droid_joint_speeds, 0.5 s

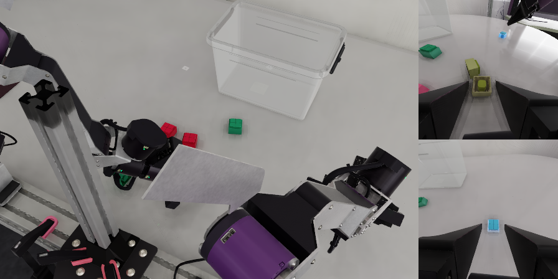R joints -22 72 22 1 -14 -15, 288 -360 72, 67 0 -75, 0 -100 0, 45. L joints -61 114 34 43 -6 -5, 221 -68 20, 48 -65 -58, -80 -60 1, 52. Camera -206 -311 735, 57 30 -76, 46 -89 0

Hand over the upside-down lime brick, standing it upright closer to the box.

[0.00, 0.00, 0.00, 0.00, 0.00, 0.00, 0.24, 0.01, -0.02, 0.01, -0.04, 0.01, 0.00, 1.00]
